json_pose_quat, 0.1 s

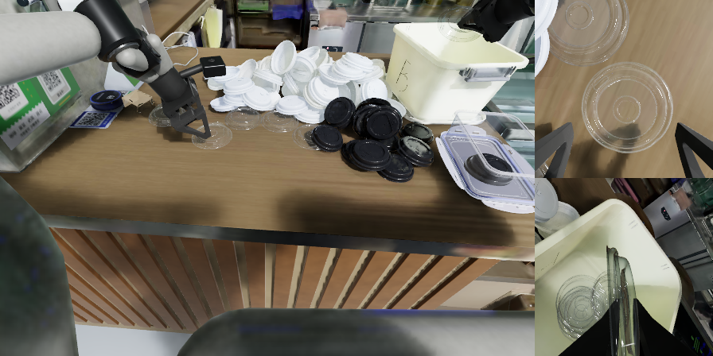R 706 -361 203, 85 16 -50, 49 -59 64, 10. L 554 206 44, 19 -39 -90, -94 -35 -5, 82. Base. Camera 64 62 373, 70 0 -72, 1 -100 1
{"right": {"position": [0.706, -0.361, 0.203], "rotation": [0.160, 0.757, 0.422, 0.472], "gripper": 0.010}, "left": {"position": [0.554, 0.206, 0.044], "rotation": [0.107, 0.797, -0.561, 0.194], "gripper": 0.082}, "base": [0.000, 0.000, 0.000]}

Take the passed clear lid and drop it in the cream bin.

{"right": {"position": [0.706, -0.361, 0.204], "rotation": [0.160, 0.757, 0.423, 0.473], "gripper": 0.009}, "left": {"position": [0.554, 0.205, 0.041], "rotation": [0.110, 0.798, -0.561, 0.193], "gripper": 0.083}}
